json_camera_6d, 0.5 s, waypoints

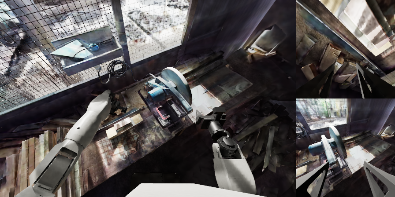R 313 72 650, 0 -60 80, 100 0 -1, 89. L -254 103 918, -5 56 83, -32 78 -54, 56. Base. Camera 949, -1 -54 -84
{"right": {"position": [0.313, 0.072, 0.650], "rotation": [-0.007, -0.800, -0.601, 1.000, -0.004, -0.006], "gripper": 0.089}, "left": {"position": [-0.254, 0.103, 0.918], "rotation": [0.947, 0.290, -0.138, -0.317, 0.777, -0.543], "gripper": 0.056}, "base": [0.000, 0.000, 0.000]}

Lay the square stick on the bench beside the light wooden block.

{"right": {"position": [0.313, 0.072, 0.650], "rotation": [-0.007, -0.800, -0.601, 1.000, -0.004, -0.006], "gripper": 0.089}, "left": {"position": [-0.310, 0.053, 0.969], "rotation": [0.609, 0.743, -0.279, -0.760, 0.445, -0.474], "gripper": 0.057}, "base": [0.000, 0.000, 0.000]}
